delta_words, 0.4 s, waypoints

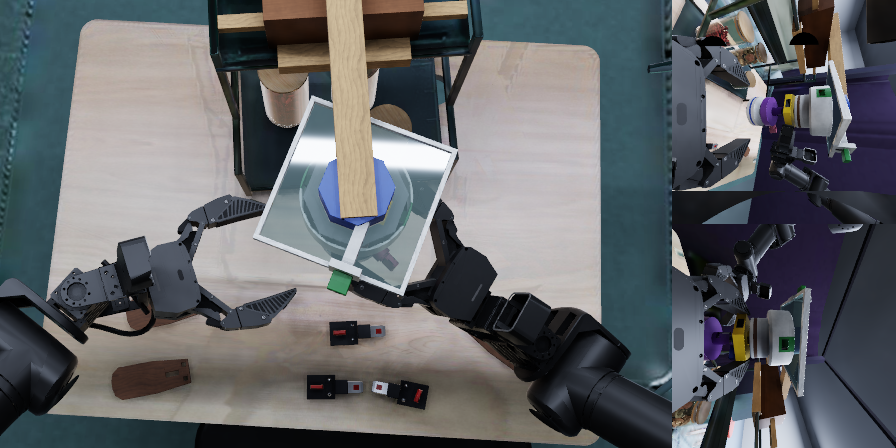R 19 914 197, -81 -29 50, 52 1 85, 87. L -56 991 172, 92 23 32, 32 1 -95, 100. Camera 1206, 0 98 20, 100 0 0

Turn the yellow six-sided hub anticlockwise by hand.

R right 0 tipaway 1 ccw 14 close 1 L close 1
